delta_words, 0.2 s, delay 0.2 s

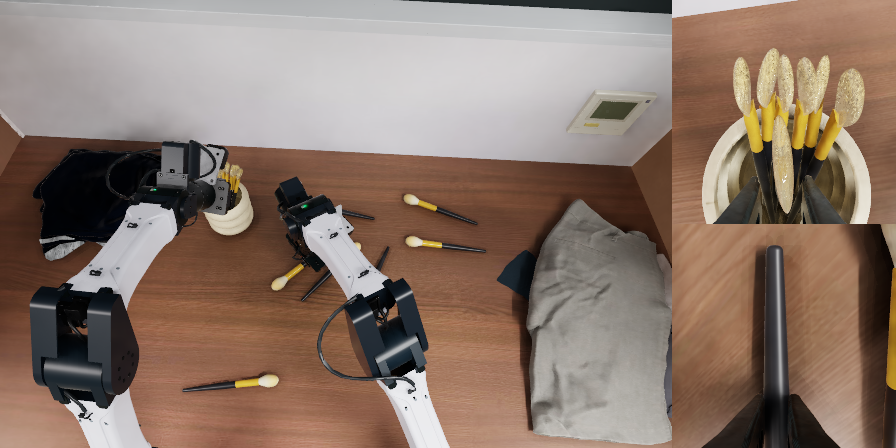R -29 885 397, 2 99 16, 66 11 -75, 11. L -232 773 493, 12 78 62, 98 1 -20, 21. Camera 903, 2 88 47, 100 -2 0

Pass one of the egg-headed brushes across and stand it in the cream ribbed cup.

R close 11 L left 2 up 27 near 14 tipright 1 open 1
